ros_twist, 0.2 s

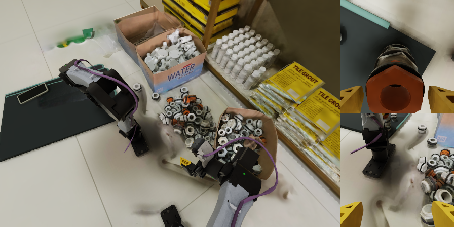R 161 0 225, -31 84 -45, 94 34 -1, 66. L -68 432 126, 16 6 -99, 34 -94 -1, 59. Camera 33 -87 784, 22 41 -89, 89 -46 1

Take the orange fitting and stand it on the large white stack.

right_twist: {linear: {x: 0.000, y: 0.000, z: 0.000}, angular: {x: 0.00, y: 0.00, z: 0.00}}
right_gripper: {position: 0.067}
left_twist: {linear: {x: 0.009, y: -0.008, z: 0.099}, angular: {x: 0.00, y: 0.00, z: 0.00}}
left_gripper: {position: 0.060}
